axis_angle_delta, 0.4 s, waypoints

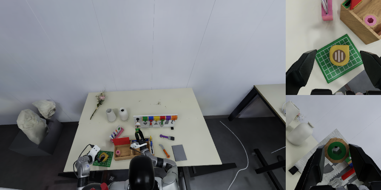R 355 33 179, 92 31 25, 1 -64 77, 37. L 233 310 104, 51 -34 -79, -62 -78 -7, 75. Camera -54 -19 1076, 65 0 -76, -4 -100 -3

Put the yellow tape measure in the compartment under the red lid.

right position: 0.0 0.0 0.0; rotation: -0.63 0.75 -0.18 0.1; gripper: 0.0
left position: -1.8 1.2 -2.3; rotation: -0.53 0.81 0.24 4.6; gripper: 7.6
